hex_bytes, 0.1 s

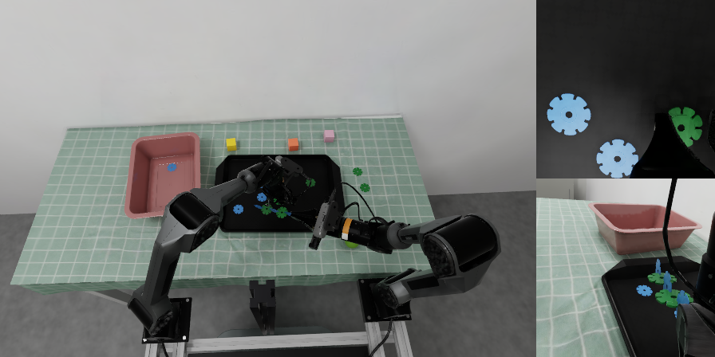R 68 785 327, -88 30 38, 35 -15 92, 1. L 27 903 447, 15 98 15, 78 -2 -63, 32. Camera 932, -1 87 49, 100 1 0

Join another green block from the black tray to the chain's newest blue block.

800800800800800800FFF80C8047DA800800800852
